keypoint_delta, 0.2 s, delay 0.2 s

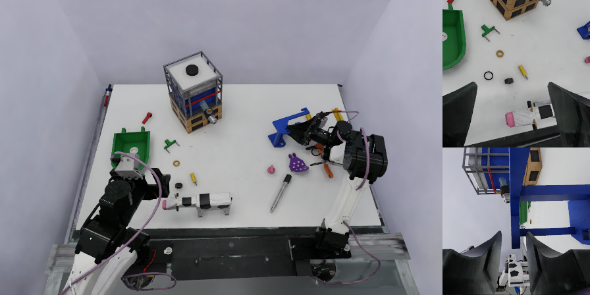R 295 872 616, -81 6 58, 6 100 -3, 30. L -193 754 350, 20 33 92, 96 -27 -12, 93. Camera 981, 2 86 52, 100 -2 0

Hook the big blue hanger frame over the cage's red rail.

R491500511504495507505504506 L500500500
